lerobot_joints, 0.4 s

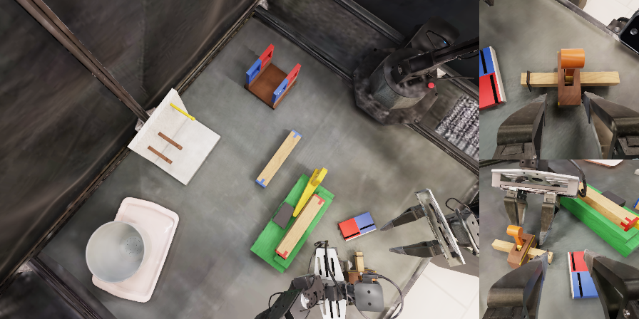R joints 60 16 35 -75 70 140, -178 -129 99, 46 79 -41, 87 -50 0, 37. L joints -10 24 22 -77 24 103, -183 -20 28, -52 -48 -70, -68 73 1, 39. Camera 97 35 766, 12 -14 -98, -77 -64 0
{"right_j1.pos": 59.7, "right_j2.pos": 15.7, "right_j3.pos": 35.5, "right_j4.pos": -75.3, "right_j5.pos": 70.5, "right_j6.pos": 139.7, "right_grip.pos": 57, "left_j1.pos": -10.4, "left_j2.pos": 24.1, "left_j3.pos": 21.8, "left_j4.pos": -77.4, "left_j5.pos": 23.9, "left_j6.pos": 102.7, "left_grip.pos": 60}

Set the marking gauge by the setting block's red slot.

{"right_j1.pos": 59.7, "right_j2.pos": 15.7, "right_j3.pos": 35.5, "right_j4.pos": -75.3, "right_j5.pos": 70.5, "right_j6.pos": 139.7, "right_grip.pos": 56, "left_j1.pos": -12.8, "left_j2.pos": 24.5, "left_j3.pos": 14.2, "left_j4.pos": -41.7, "left_j5.pos": 26.8, "left_j6.pos": 68.8, "left_grip.pos": 61}
